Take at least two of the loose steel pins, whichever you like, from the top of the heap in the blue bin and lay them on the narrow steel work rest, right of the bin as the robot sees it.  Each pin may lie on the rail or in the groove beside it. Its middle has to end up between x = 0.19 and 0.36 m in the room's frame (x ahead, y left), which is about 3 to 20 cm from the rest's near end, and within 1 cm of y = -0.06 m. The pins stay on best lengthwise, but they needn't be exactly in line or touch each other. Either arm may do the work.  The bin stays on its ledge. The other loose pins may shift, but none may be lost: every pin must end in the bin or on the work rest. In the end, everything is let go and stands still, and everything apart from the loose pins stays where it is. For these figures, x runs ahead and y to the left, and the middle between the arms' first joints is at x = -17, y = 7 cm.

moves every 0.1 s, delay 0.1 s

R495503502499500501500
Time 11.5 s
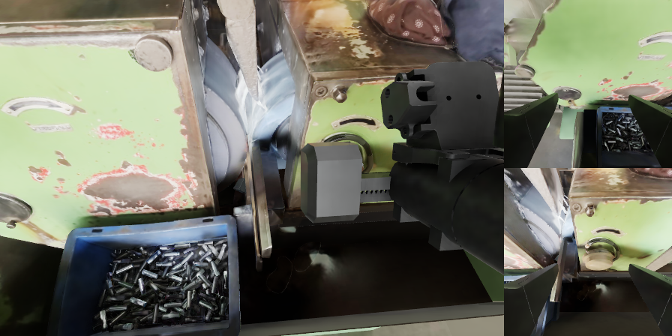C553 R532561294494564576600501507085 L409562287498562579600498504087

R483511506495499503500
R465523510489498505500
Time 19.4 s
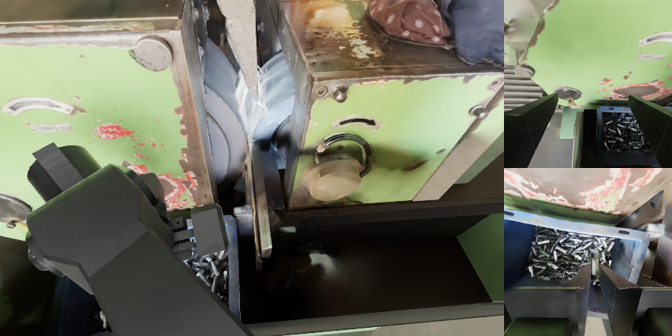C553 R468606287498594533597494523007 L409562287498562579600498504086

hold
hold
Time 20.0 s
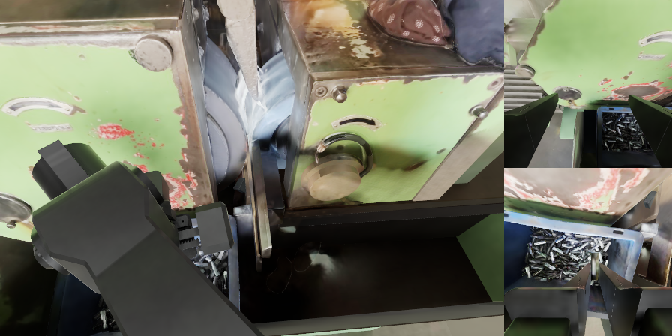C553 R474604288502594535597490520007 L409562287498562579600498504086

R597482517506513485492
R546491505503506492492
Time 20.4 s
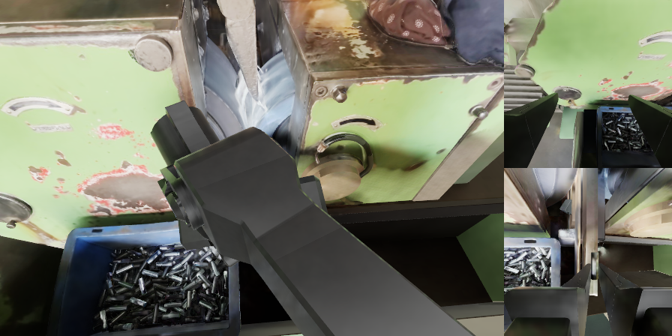C553 R503598295522589539596474507007 L409562287498562579600498504086

hold
hold
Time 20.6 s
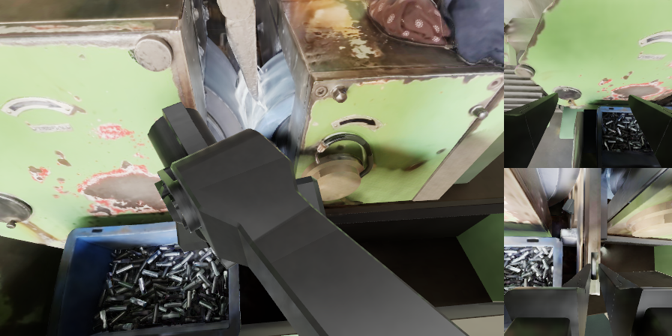C553 R503598294521589540596474507007 L409562287498562579600498504086

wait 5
R502502498
R504505496
R503504497
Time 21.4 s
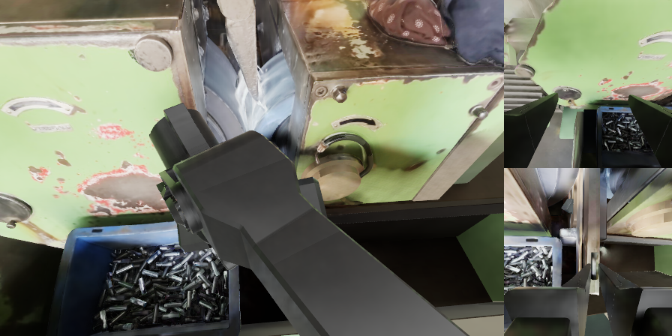C553 R503599294521589540596474507007 L409562287498562579600498504086

R502504499
R501506500
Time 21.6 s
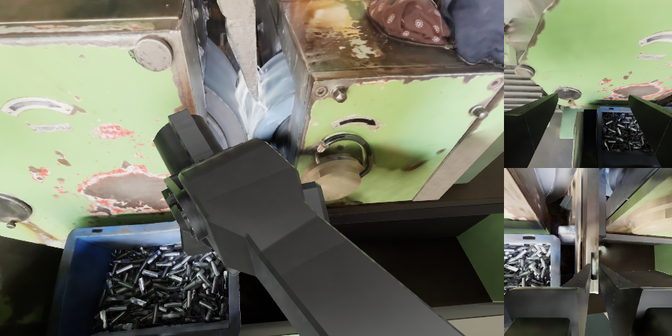C553 R504599293521589540596474506007 L409562287498562579600498504086

R500505500
R500504500
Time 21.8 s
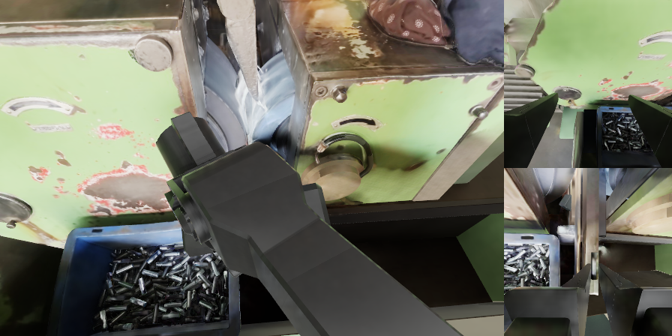C553 R504600294521589540596474506007 L409562287498562579600498504086

R501505500
R501505500
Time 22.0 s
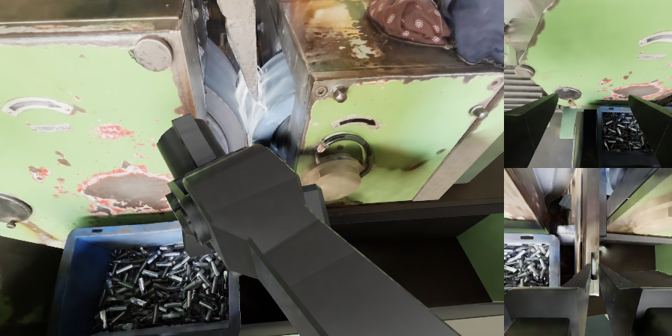C553 R504601294521589540596474506007 L409562287498562579600498504086

R500505500
R501504499
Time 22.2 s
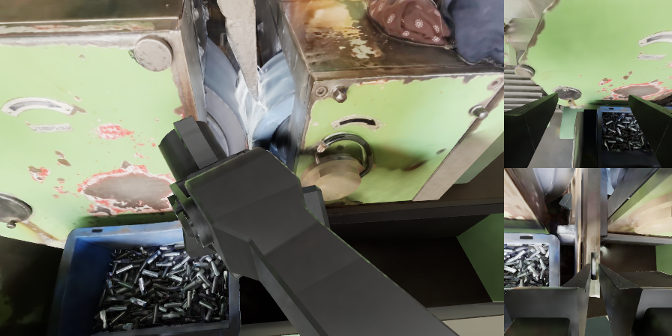C553 R504602294521589540596474506007 L409562287498562579600498504086

R501503499
R501502500499500500514
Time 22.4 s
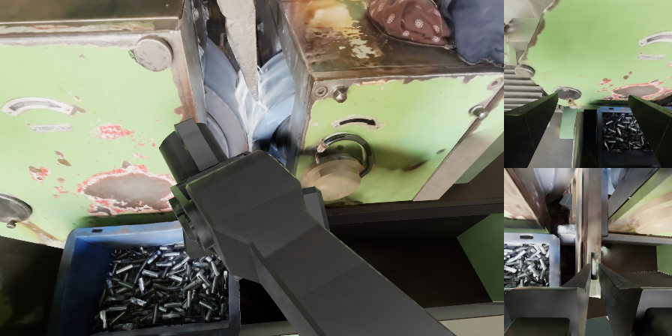C553 R504602294521589540597475507007 L409562287498562579600498504086

R501502500499500500506
R501502500500500499505
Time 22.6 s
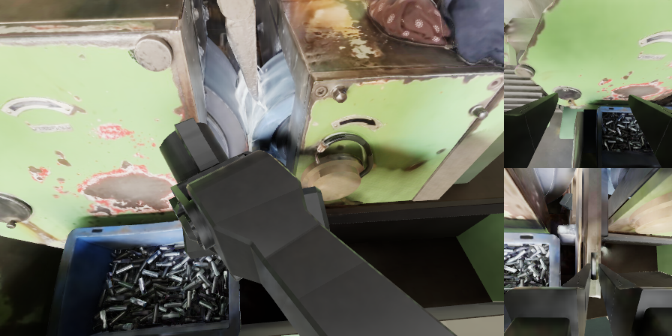C553 R505602294521589540597475506014 L409562287498562579600498504086

R500501499500500500493
hold
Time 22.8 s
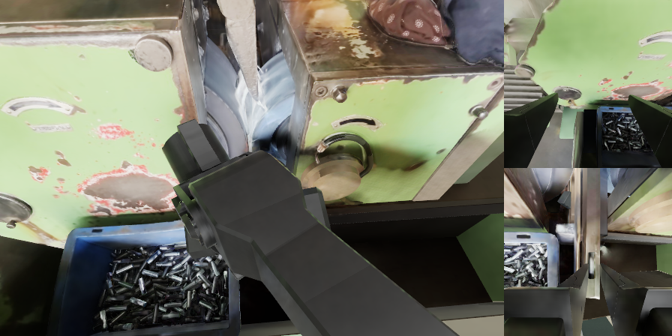C553 R505603294521589540596474506013 L409562287498562579600498504086

hold
hold
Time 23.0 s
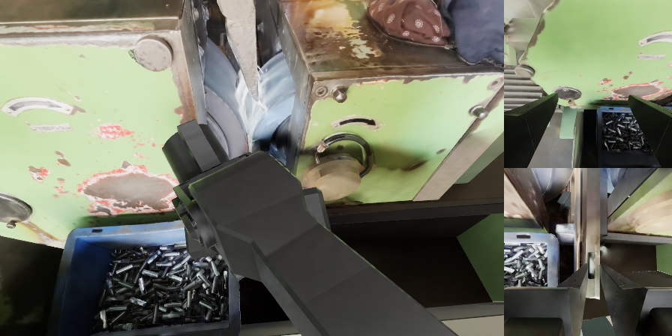C553 R505603294521589540596474506013 L409562287498562579600498504086

R500499500500500500505
R500500500500500500505
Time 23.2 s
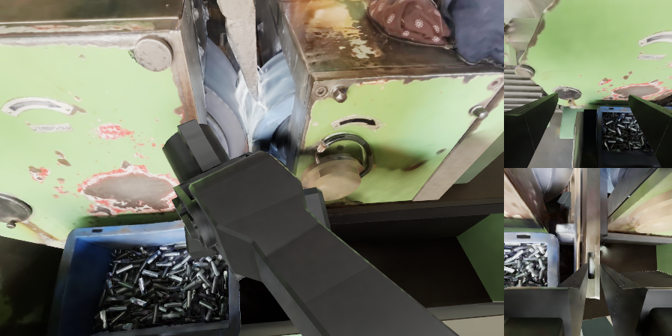C553 R505603294521589540596474506014 L409562287498562579600498504086

hold
hold
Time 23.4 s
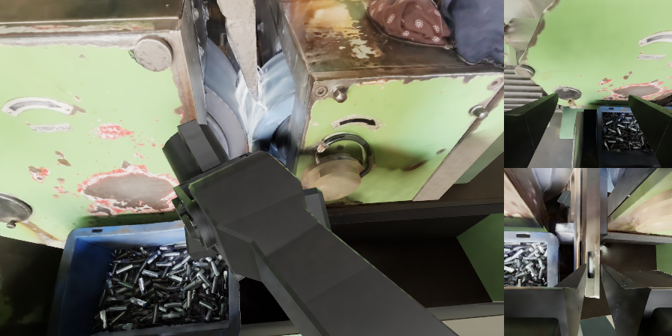C553 R505603293521589539596474506017 L409562287498562579600498504086

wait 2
R500495500
R499492500
